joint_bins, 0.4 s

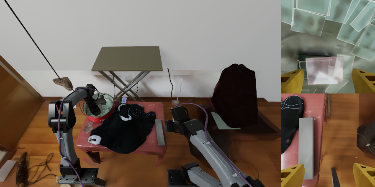R joints 20 60 50 -52 8 15, 245 -249 148, 49 2 -87, 5 -100 1, 61. L joints 1 126 99 -61 4 54, 425 308 29, 2 -7 -100, -80 -60 2, 60. Camera -91 -66 830, 66 3 -75, 2 -100 -2

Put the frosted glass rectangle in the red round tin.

128 128 128 128 128 128 170 131 118 167 83 132 130 165
